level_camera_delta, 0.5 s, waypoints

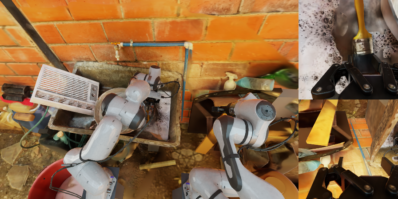R 417 780 428, 3 87 48, -100 -1 8, 89. L 43 1159 681, -6 95 -32, -98 1 21, 53. Camera 1187, 2 85 53, 100 -2 0

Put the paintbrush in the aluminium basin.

L497499508501501503525
